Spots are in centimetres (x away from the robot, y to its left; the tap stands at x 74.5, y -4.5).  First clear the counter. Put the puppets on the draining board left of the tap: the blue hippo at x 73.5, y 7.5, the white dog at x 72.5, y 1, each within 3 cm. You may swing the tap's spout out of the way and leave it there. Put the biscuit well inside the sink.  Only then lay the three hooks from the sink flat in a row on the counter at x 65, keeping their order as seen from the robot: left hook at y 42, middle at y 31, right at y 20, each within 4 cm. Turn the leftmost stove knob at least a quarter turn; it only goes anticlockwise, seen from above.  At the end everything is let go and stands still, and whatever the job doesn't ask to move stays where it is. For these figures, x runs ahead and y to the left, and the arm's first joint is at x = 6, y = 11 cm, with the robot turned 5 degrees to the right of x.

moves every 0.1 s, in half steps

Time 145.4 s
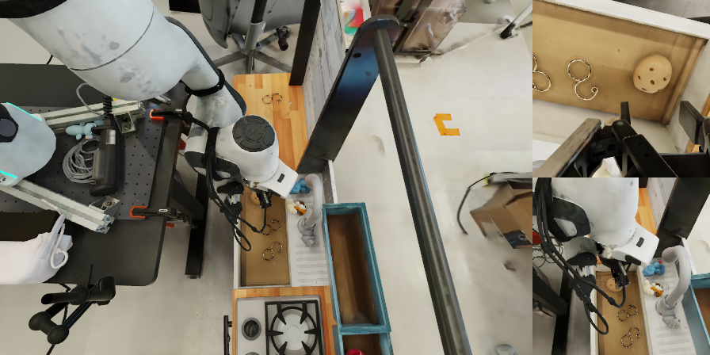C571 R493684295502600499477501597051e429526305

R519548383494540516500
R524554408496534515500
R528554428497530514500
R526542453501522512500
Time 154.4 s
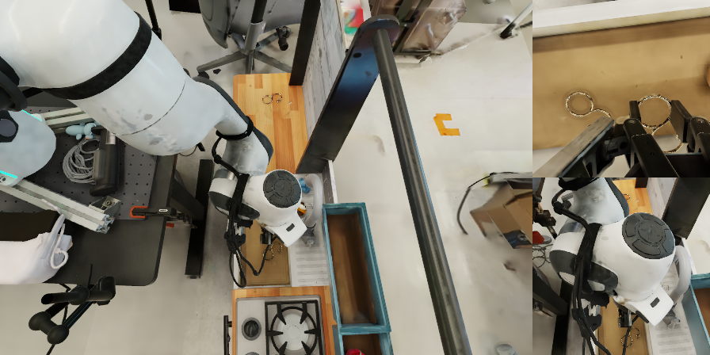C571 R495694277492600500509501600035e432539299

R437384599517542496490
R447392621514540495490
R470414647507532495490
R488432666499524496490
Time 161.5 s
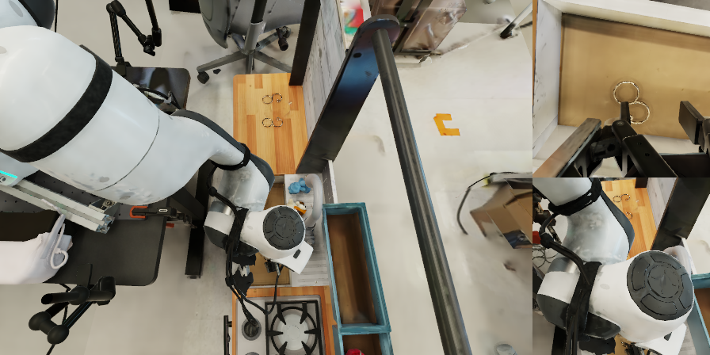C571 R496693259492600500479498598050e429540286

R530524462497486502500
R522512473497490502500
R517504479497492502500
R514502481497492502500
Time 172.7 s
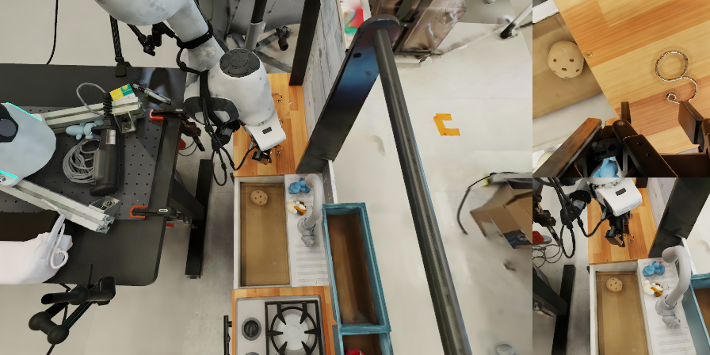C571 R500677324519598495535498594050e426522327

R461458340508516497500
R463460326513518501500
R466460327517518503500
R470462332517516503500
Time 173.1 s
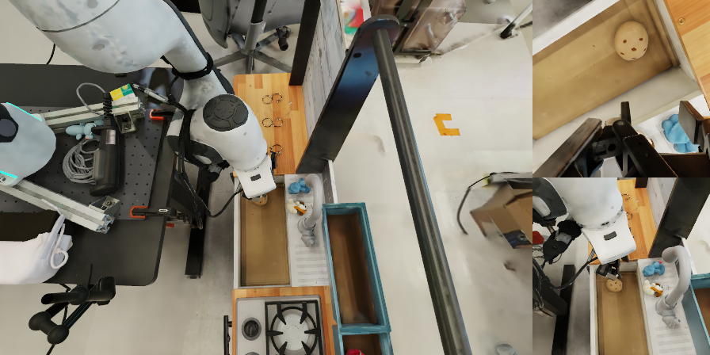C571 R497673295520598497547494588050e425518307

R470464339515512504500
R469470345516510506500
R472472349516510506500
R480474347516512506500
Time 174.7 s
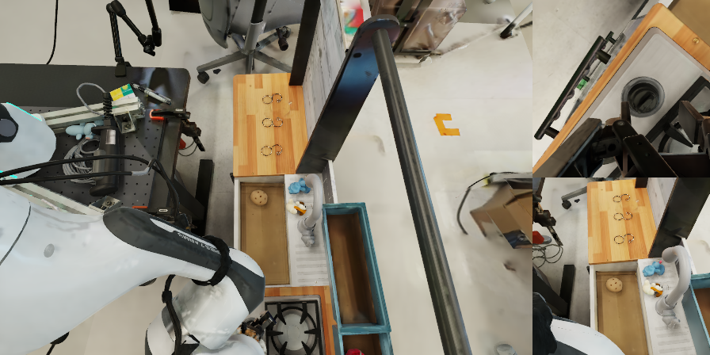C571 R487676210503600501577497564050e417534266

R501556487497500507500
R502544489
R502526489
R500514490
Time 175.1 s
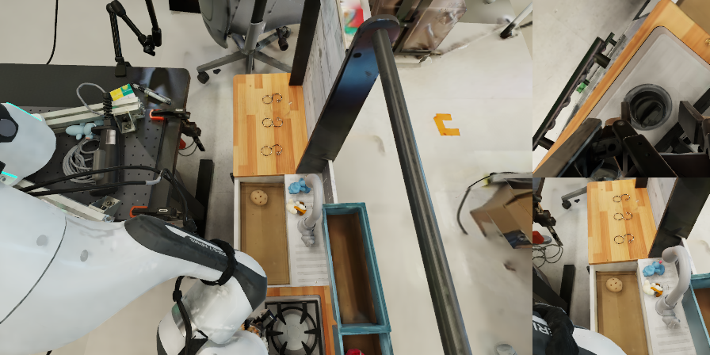C571 R488682210502600501577498564050e419540265

R499506488
R498502489
R496502491498498504460
R494504492498498504460
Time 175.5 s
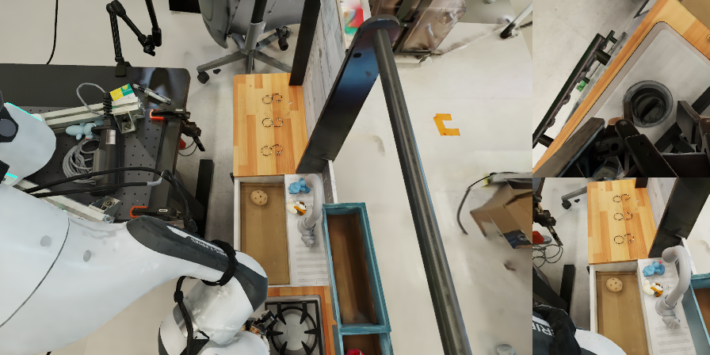C571 R488682209502600500577499564041e419540265

R494506495501498504460
R496504498501500504465
R498504501501500502470
R498506501500500500470
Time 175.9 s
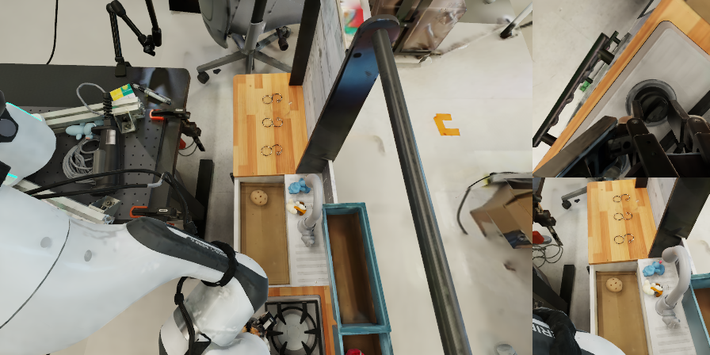C571 R488682209500600500576500564030e419541265

R498506501500500500470
R498506501
R498506501
R498506501
R498506501
R498506501
R498506501
R498506501
R498506501
R498506501
R498506501
R498504501500486500490
R498504501500474500490
R498504501500442500490
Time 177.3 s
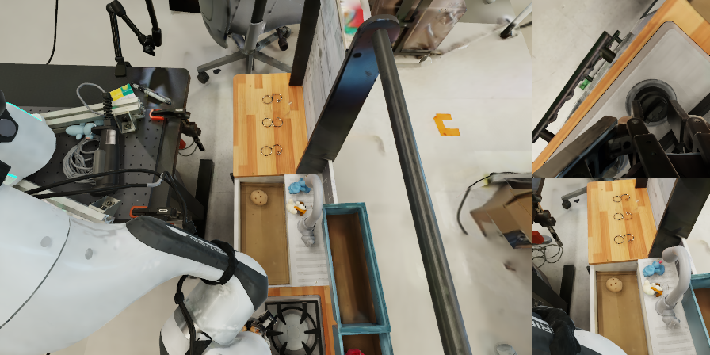C571 R488682209499600499571501570030e419541265

R498504501502418499490
R498504501503396498490
R498504501505382497490
R497502499505374497490
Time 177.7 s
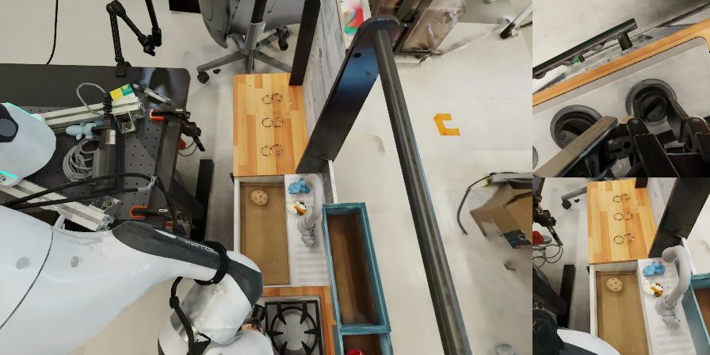C571 R488682209499600499527502596030e416541262

R497502499503372498490
R497502499503370498490
R497502499503368498490
R497500499503374498490
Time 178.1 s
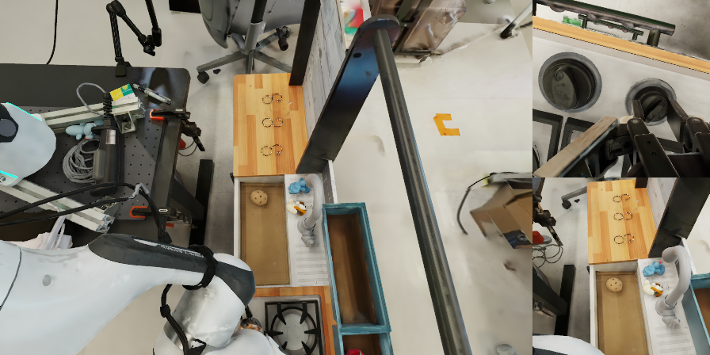C571 R487682209499600499463501593029e412541257

R497500499503382498490
R497500499503400498490
R497500499503414498490
R499500498503434498490
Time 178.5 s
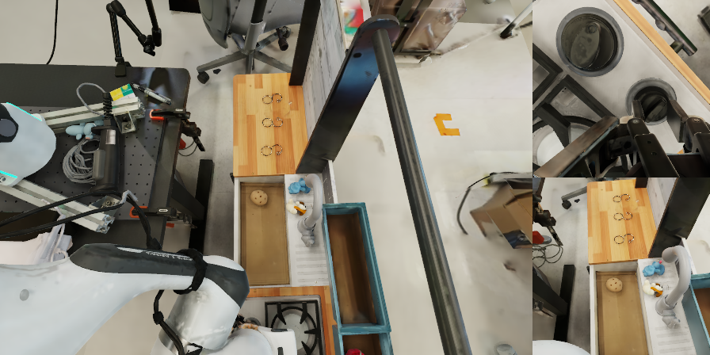C571 R487682209499600499423500564029e409542254

R499500498503450498490
R499500498503468498490
R499500498503482498490
R499500498503488498490
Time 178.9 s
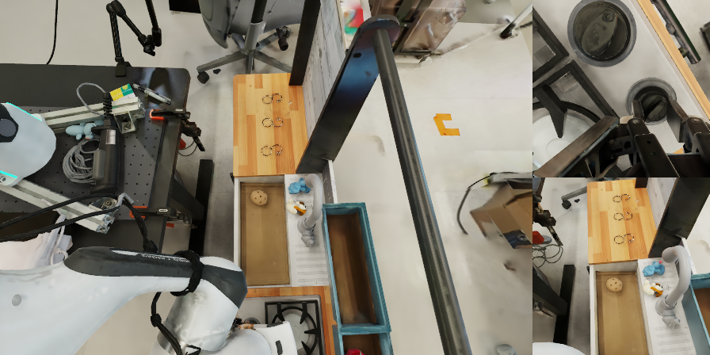C571 R487682209499600499415500553029e408542253

R499500498502492499490
R499500498502492499490
R499500498502494499490
R499500498502494499526
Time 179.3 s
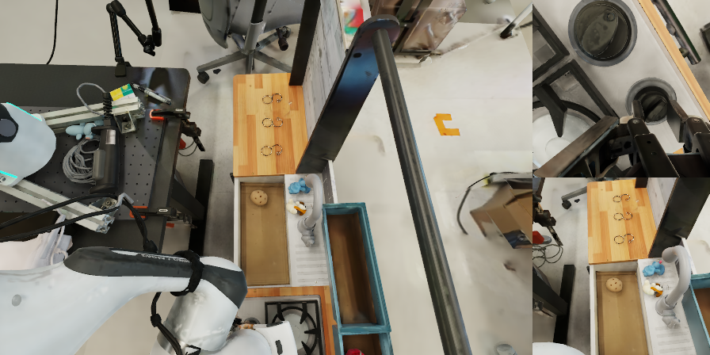C571 R487682209499600499415500552029e408542253

R499498498502494499526
R499498498502494499526
R502494499503494498517
R506470498502494496507
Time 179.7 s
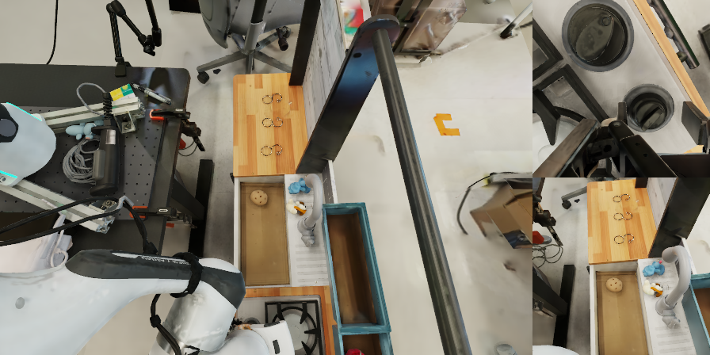C571 R486684208499600500414499551055e408543252

R510450500
R508430504
R501414509
R495418513
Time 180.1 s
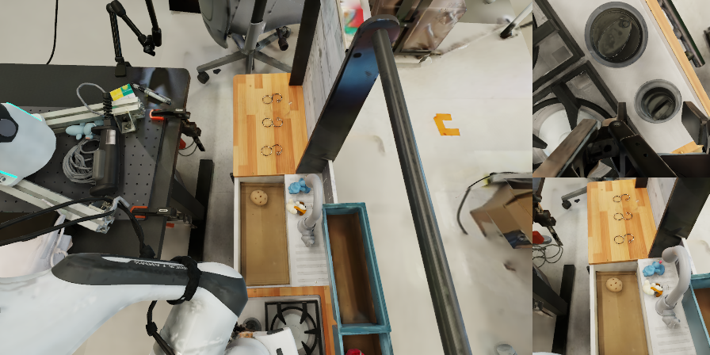C571 R489678206501600499413501550055e407540252

R488428518
R483448521
R481466522
R483476524
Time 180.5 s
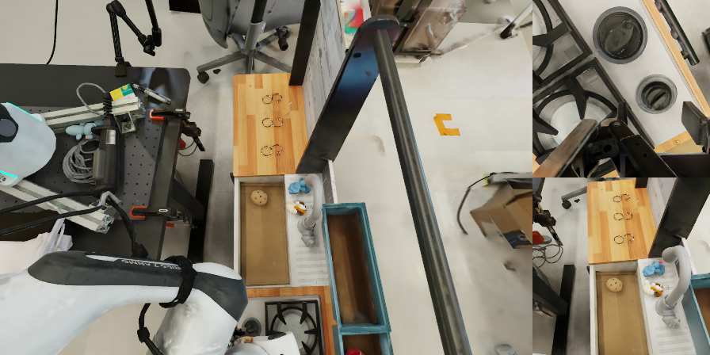C571 R489672206501600499413501549055e406536252

R484482523
R486480522
R489482520
R490486517
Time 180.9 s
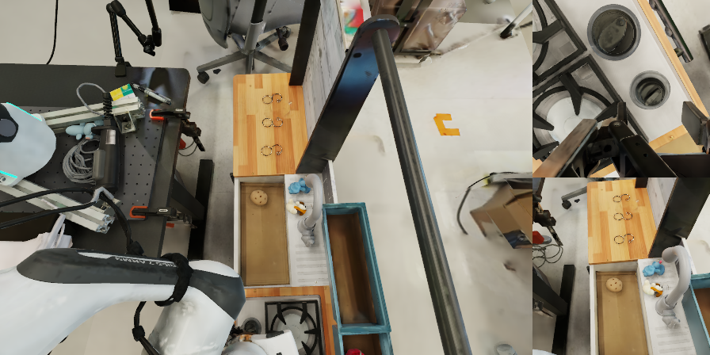C571 R488670207500600500413500549055e405534253

R492494513
R495500506
R498504501
R503506498
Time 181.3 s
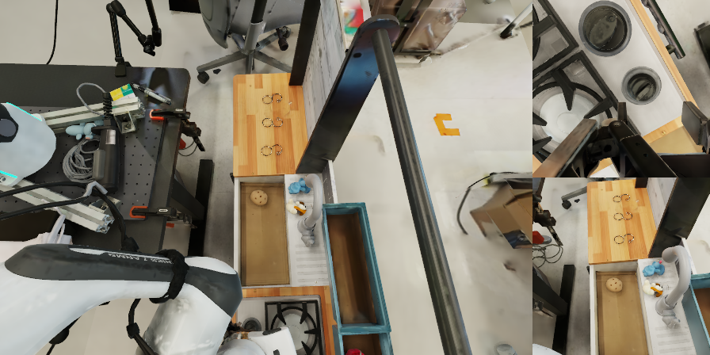C571 R486669209500600501413499549055e405531253

R505504497
R507504495
R507504495
R507504495
R507504495
R507504495
R507504495
R507504495
R505504497
R505504497
R503504498
R502504499
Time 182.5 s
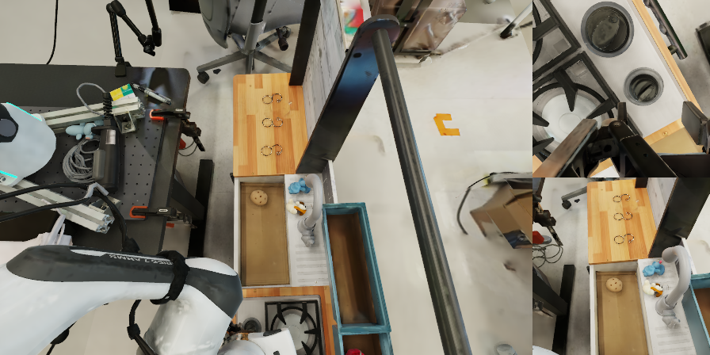C571 R487670209500600501413500550055e405532253

hold
hold
hold
hold
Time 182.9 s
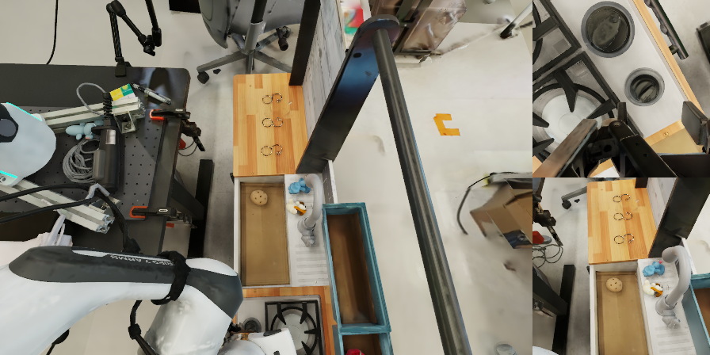C571 R487670208500600501413500550055e405532253

hold
hold
hold
hold
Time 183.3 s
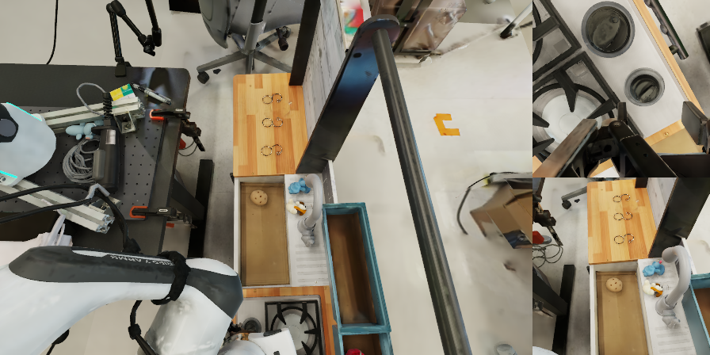C571 R487670208500600501413500550055e405532253

done
